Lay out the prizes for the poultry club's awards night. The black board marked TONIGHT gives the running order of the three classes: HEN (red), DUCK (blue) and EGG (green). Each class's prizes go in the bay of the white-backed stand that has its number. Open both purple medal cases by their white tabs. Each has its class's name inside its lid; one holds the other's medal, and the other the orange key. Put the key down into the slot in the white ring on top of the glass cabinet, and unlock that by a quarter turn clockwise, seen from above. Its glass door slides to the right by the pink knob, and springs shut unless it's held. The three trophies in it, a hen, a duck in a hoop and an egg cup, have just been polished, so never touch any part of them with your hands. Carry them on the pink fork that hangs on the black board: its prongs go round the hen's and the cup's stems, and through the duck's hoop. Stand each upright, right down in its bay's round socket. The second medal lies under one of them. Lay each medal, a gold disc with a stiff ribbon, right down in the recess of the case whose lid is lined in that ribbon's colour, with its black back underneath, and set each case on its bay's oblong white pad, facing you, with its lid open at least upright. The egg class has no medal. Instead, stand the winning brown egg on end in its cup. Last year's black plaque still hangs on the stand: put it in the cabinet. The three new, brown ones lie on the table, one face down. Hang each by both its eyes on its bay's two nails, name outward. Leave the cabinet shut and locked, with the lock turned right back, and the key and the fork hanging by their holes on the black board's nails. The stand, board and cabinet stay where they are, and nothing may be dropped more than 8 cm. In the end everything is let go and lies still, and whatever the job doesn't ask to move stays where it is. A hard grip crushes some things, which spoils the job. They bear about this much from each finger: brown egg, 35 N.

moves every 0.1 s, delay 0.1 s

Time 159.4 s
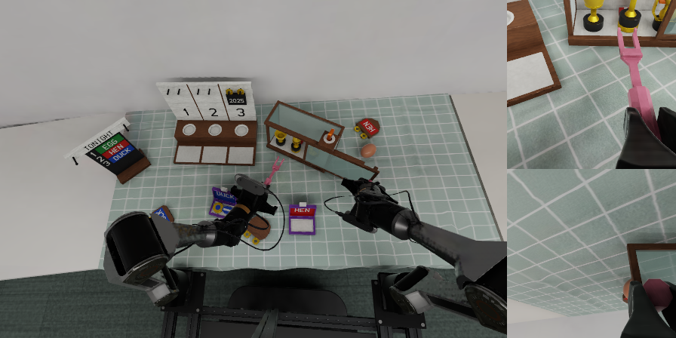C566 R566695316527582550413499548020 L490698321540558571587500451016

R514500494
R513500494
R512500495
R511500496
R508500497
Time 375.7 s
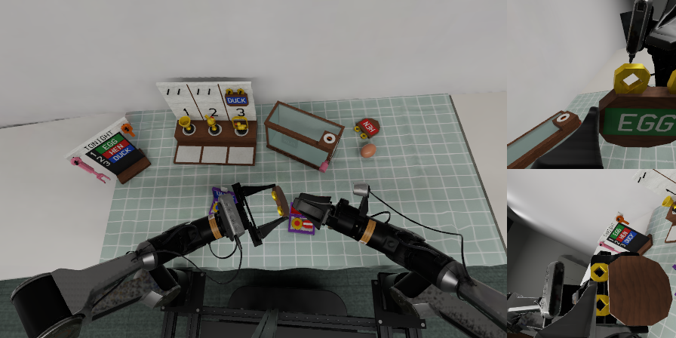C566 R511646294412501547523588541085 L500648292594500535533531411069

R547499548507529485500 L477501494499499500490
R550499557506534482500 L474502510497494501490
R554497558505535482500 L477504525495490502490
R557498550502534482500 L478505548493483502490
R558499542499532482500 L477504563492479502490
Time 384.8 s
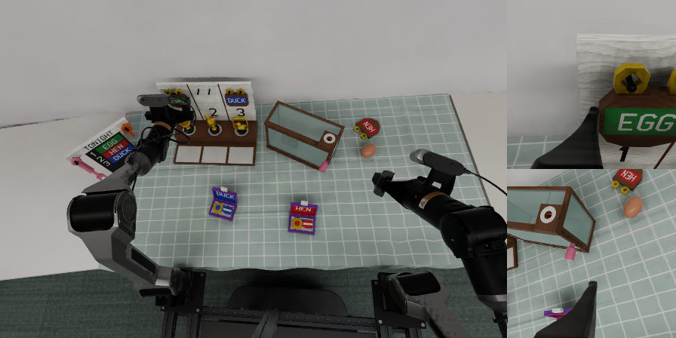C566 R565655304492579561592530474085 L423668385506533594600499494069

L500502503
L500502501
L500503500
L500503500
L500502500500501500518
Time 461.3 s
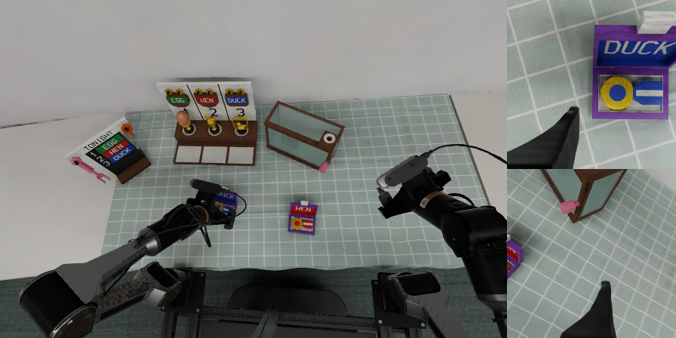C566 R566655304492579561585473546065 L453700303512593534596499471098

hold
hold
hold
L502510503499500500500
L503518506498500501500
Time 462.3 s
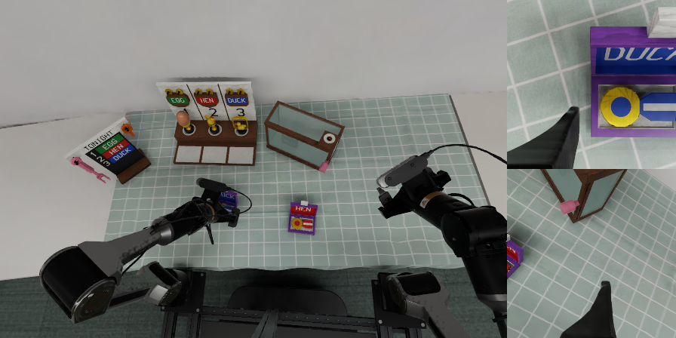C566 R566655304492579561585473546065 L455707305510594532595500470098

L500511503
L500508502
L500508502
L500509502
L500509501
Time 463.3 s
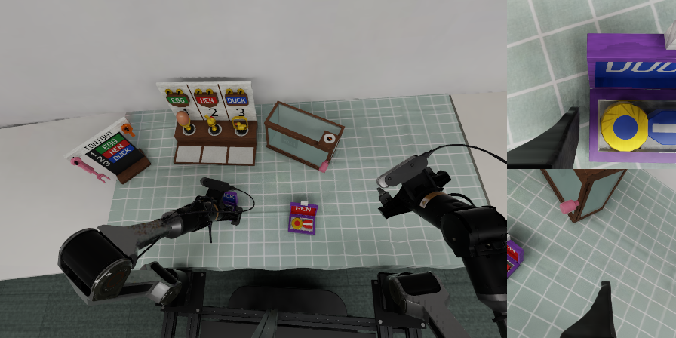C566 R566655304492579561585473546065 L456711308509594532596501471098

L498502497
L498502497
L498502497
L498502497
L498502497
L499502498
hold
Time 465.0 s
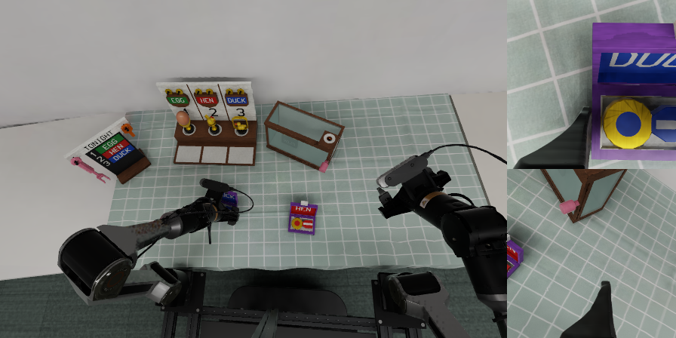C566 R566655304492579561585473546065 L455712307509594532596500471080

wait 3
L500490500
L500479500
L502473508500499500490
L507469518500497500490
L513473531501496499490
L516478539502495498490
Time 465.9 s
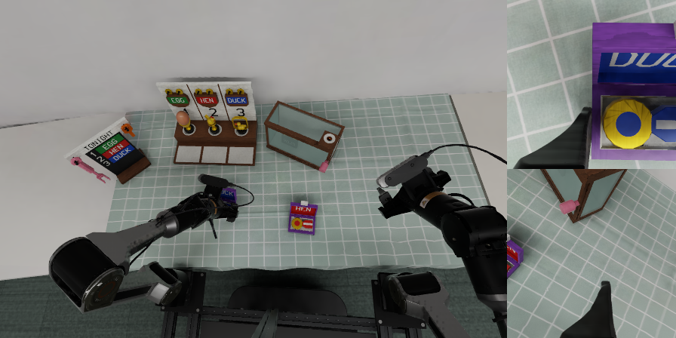C566 R566655304492579561585473546065 L456706309507595530596501473080

L514485538502495499490
L513490539501495499490
L513491540501495499490
L512492538501495499490
L512492540501495499490
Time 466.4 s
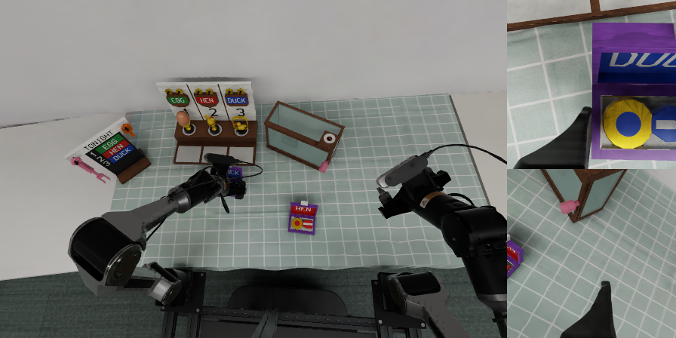C566 R566655304492579561585473546065 L461702324506595532598501480080

L512493542501494499490
L511494539501495499490
L511495539501495499490
L510496537501495499490
L509496534501495499490
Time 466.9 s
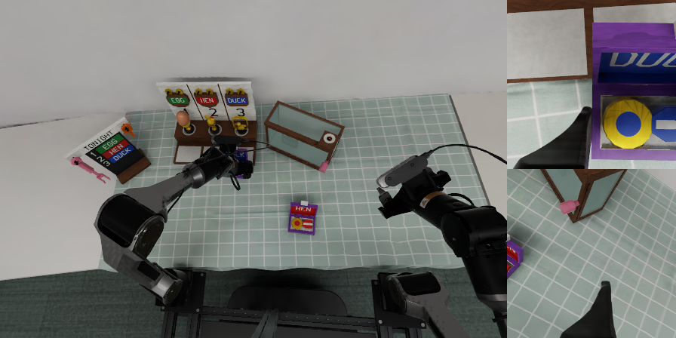C566 R566655304492579561585473546065 L466703340504595532599501487080

L507496527501496499490
L506497522501497499490
L505497519501497499490
L505497517502497499490
L505496515502498499490
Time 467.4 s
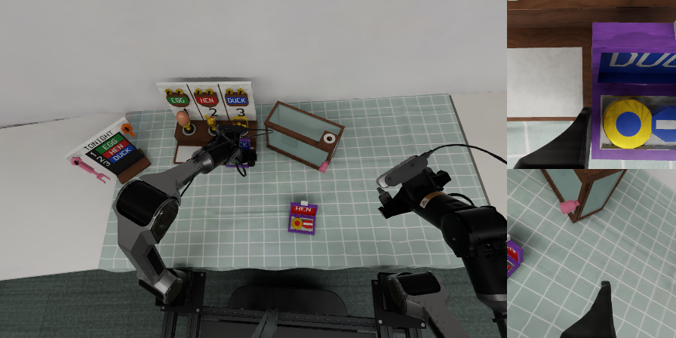C566 R566655304492579561585473546065 L468705349502595532600501491080

L504495514502498498490
L503494511
L503495510
L503497509
L504498509
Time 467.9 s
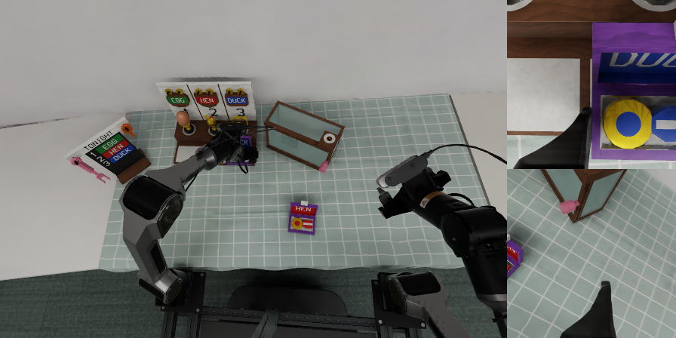C566 R566655304492579561585473546065 L468707352501595531600501493080

L504496509
L505493509503500498490
L505491508503500498490
L505490508503500498490
L504490508503500498490
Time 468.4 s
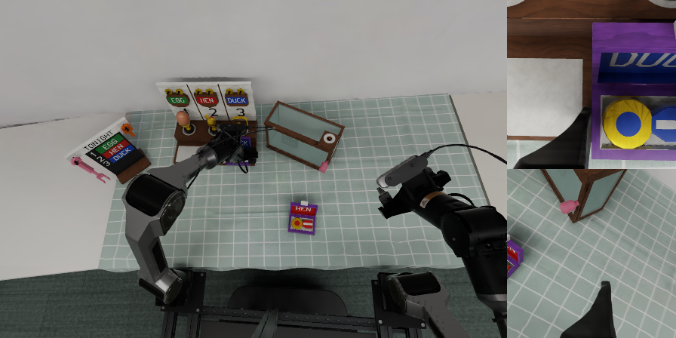C566 R566655304492579561585473546065 L468709352501595530600501493080

L504490507503500498490
L504490507503500498490
L504491507503500498490
L504491507503500498490
L504491507503500498490
L505490507503500498490
L505490507503500498490
L504492506503500499490
L503492505
L503493505
L503493505
L503493505
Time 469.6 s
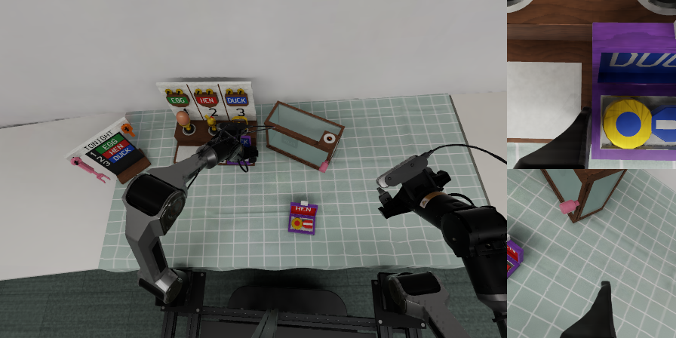C566 R566655304492579561585473546065 L468708353501595531600501494080

L503492505
L503493505
L503493504
L503494504
L503494503
L503494504
L503494503
L503494503
L503494503
L503494503
L503494503
L503494503
L502494503
L502495502
L502496501
L502497501
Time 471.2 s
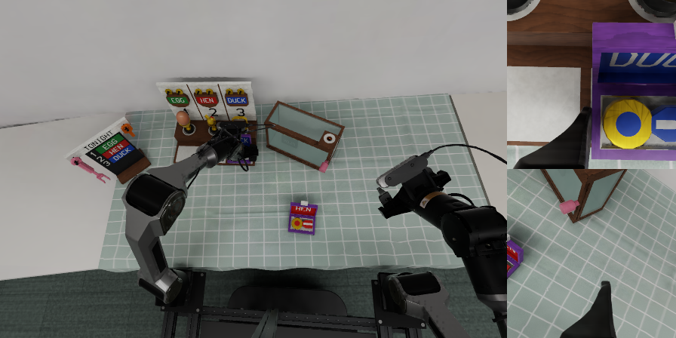C566 R566655304492579561585473546065 L468708354501595532600501494080

L502497501
L501497501
L501497501
L501497501
L501497500
L501497501
L501497501
L501497500
L501498502
L502500503
L502501504
L502503504
L501504503
L500504501
L499503500
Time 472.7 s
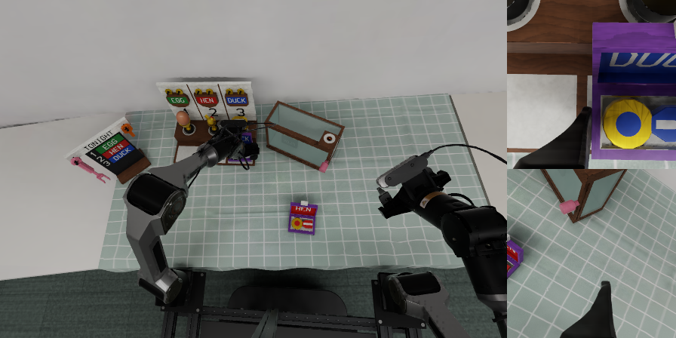C566 R566655304492579561585473546065 L469707355502594533600500494080

L499502500
L499502500
L499502500
L499502500
L499502500
L499502500
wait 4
L499503500
L499505500
L499505500
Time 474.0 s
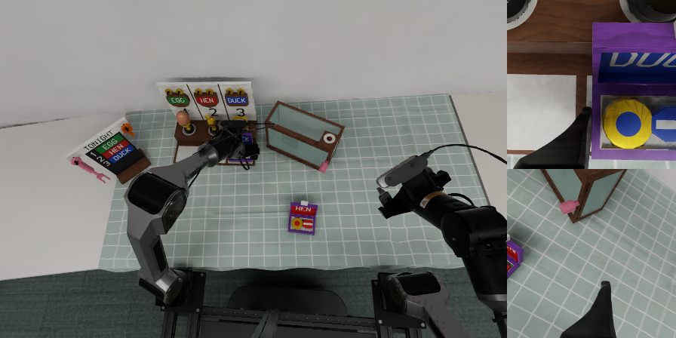C566 R566655304492579561585473546065 L469708355502594533600500493080

L499504499
L499504498
L499504498
L499504498
L498503498
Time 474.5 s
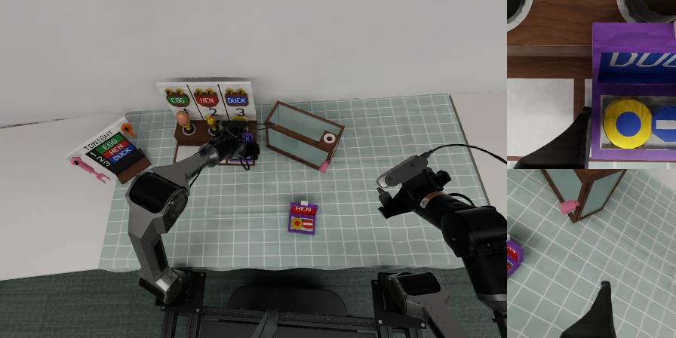C566 R566655304492579561585473546065 L470709356503594534600500493080

L498503497499500501514
L498502497499500500513
L498502497499500500510
L498503497
L498503496
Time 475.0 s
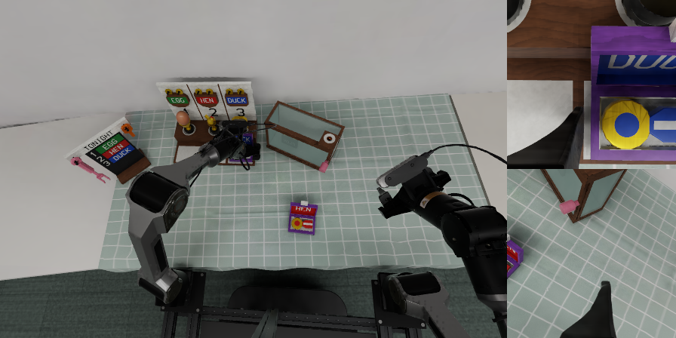C566 R566655304492579561585473546065 L470709356503594534600500492091

L498503496
L498503496
L499503496
L499503495
L498503495
L498503496
L498503496
L498503496
L498503496
L499503496
L499503496
L499503496
L498503496
L498503496
L497488491
L496472485498499501500
L502463474
L509461466497500501500
L523474451496502502500
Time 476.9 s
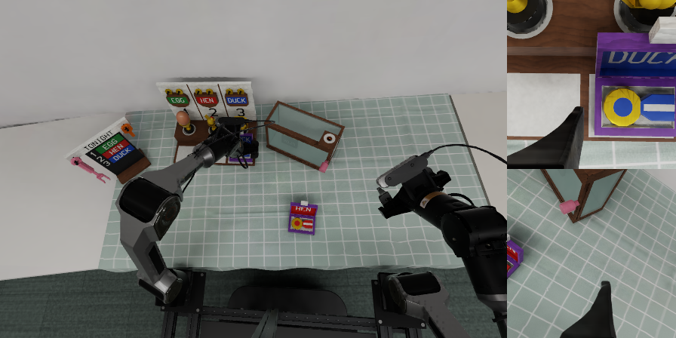C566 R566655304492579561585473546065 L469700353502594535600500493091

L532486439495502502500
L533495432496502503504
L528497432497502504500
L521497435499502504500
L517496438500501504500
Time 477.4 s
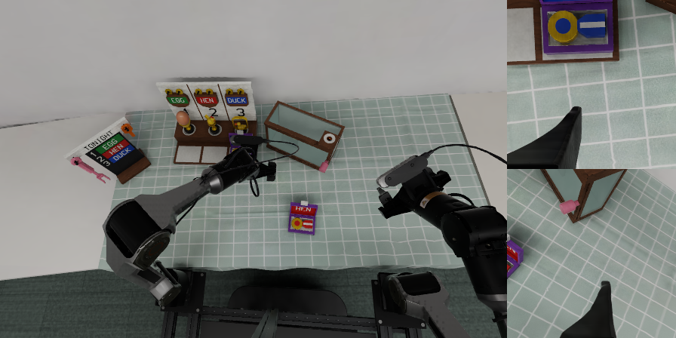C566 R566655304492579561585473546065 L482693329503595532599502488095

L517498443501501503500
L518499448502500503500
L524501453504500503500
L529502457505499502500
L537504460507498501500
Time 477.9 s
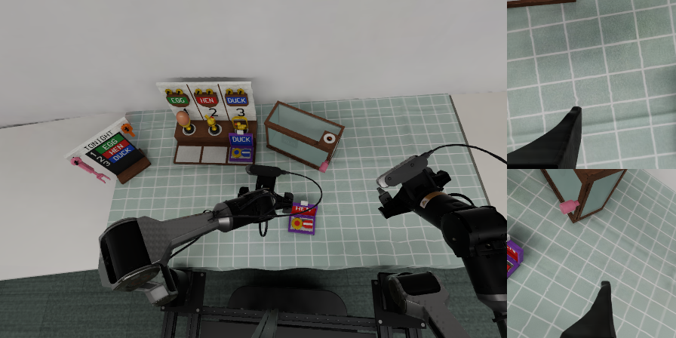C566 R566655304492579561585473546065 L493692307503593535599503484095

L543507462507498500500
L549508459509497498500
L550509456510497496500
L537516470508497497500
L523521486506498498500
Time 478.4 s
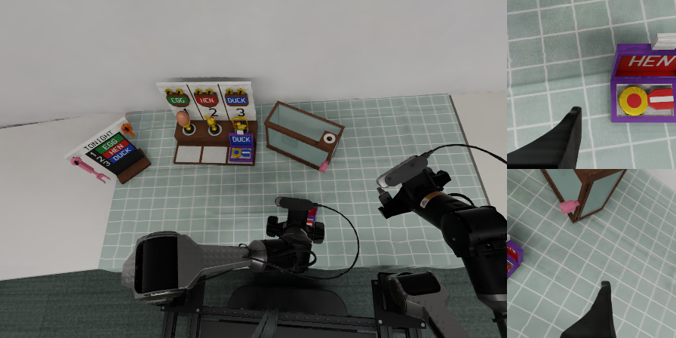C566 R566655304492579561585473546065 L513694289507589545599500485095

L509517498503498500500
L503509501
L500503501
hold
hold
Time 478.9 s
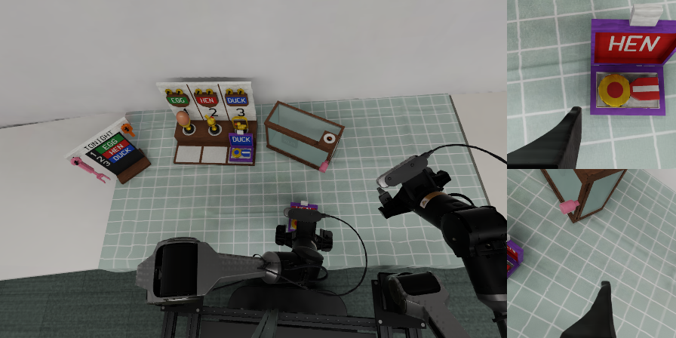C566 R566655304492579561585473546065 L517699287507588547599499486095

hold
hold
hold
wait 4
L500509506
L501517510
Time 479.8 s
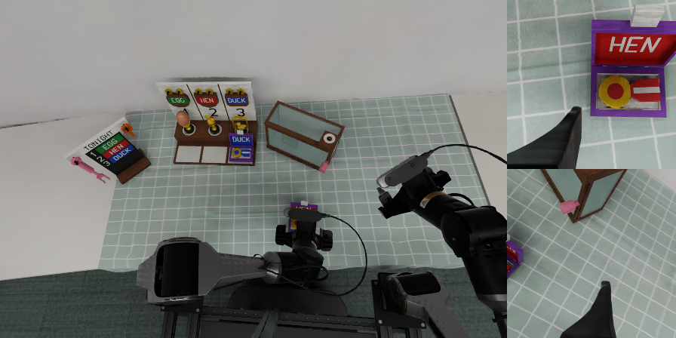C566 R566655304492579561585473546065 L517700287507587548599499487095

L501522513501500500500
L501518510
L500515509
L499514508
L499513506
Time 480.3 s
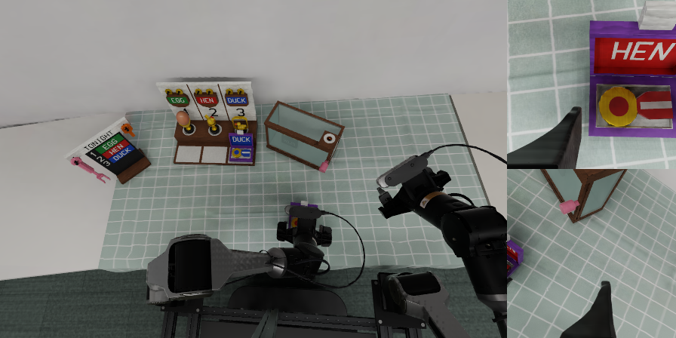C566 R566655304492579561585473546065 L518706291507587549599500487095

L498512505
L498511505
L498511504
L498511505
L498510504
